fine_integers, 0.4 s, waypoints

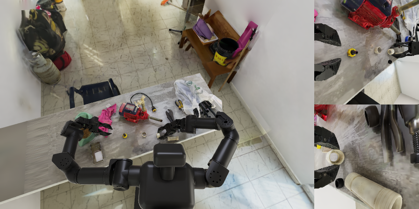R 350 48 20, -16 65 -74, -97 -24 0, 38. L 346 420 102, 0 -71 -71, -100 0 0, 32. Camera -86 39 1337, 48 2 -88, 3 -100 -1
34987,4837,2046,-20360,15893,7795,3757,34576,42032,10176,17550,-17615,7252,3165

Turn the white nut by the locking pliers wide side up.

35907,5300,4383,-15534,20478,8966,2527,34586,42044,10212,17546,-17655,7221,3224
